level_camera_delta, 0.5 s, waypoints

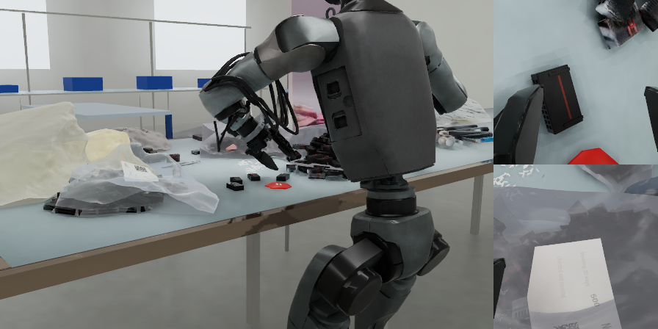R 278 58 1323, -71 60 38, 49 2 87, 82. L 84 198 1152, 71 69 15, 65 -55 -53, 52. Camera 242, 0 18 98, 100 0 0

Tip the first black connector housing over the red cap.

R500500500500500500501 L498511502519560536501
